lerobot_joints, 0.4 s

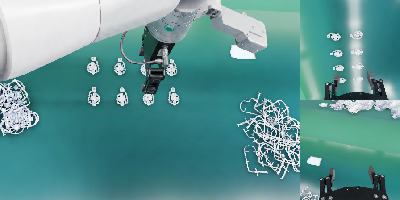R joints -5 13 24 -118 -16 54 52, 461 -326 145, 79 19 -58, 25 -97 3, 71. L joints -88 19 104 -82 -24 57 -62, 430 57 91, -1 0 -100, -100 3 1, 59. Camera 144 209 703, 34 -23 -91, -8 -97 21
{"right_j1.pos": -5.4, "right_j2.pos": 12.5, "right_j3.pos": 24.2, "right_j4.pos": -118.0, "right_j5.pos": -15.9, "right_j6.pos": 54.0, "right_j7.pos": 51.7, "right_grip.pos": 100, "left_j1.pos": -87.8, "left_j2.pos": 19.5, "left_j3.pos": 103.6, "left_j4.pos": -81.8, "left_j5.pos": -24.5, "left_j6.pos": 56.5, "left_j7.pos": -61.9, "left_grip.pos": 84}

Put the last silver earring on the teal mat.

{"right_j1.pos": -5.4, "right_j2.pos": 12.5, "right_j3.pos": 24.2, "right_j4.pos": -118.0, "right_j5.pos": -15.9, "right_j6.pos": 54.0, "right_j7.pos": 51.7, "right_grip.pos": 100, "left_j1.pos": -94.9, "left_j2.pos": 27.5, "left_j3.pos": 105.8, "left_j4.pos": -84.6, "left_j5.pos": -23.7, "left_j6.pos": 51.1, "left_j7.pos": -67.9, "left_grip.pos": 100}
